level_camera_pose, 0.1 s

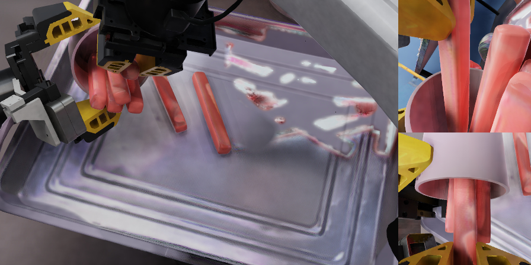R -94 433 321, -44 89 4, 89 44 8, 14. L -133 483 360, 91 1 41, 21 85 -48, 84. Camera 845, -5 87 49, 100 6 0
R476608330456589504589544508014 L467621340591501541521585452084

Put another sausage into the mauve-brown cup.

R477610333455589504589545508013 L467621340591501541521585452073
